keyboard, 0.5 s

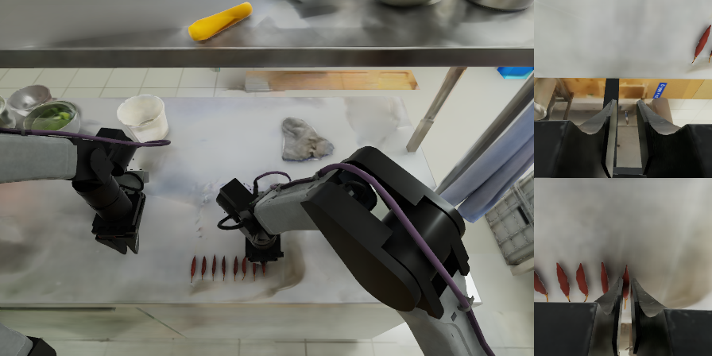R -13 679 250, 1 97 23, 100 -1 1, 8. L -290 583 242, 0 100 -1, 100 0 1, 20. Camera 700, -1 82 58, 100 1 0

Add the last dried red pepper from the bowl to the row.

R> f1 w1 z13
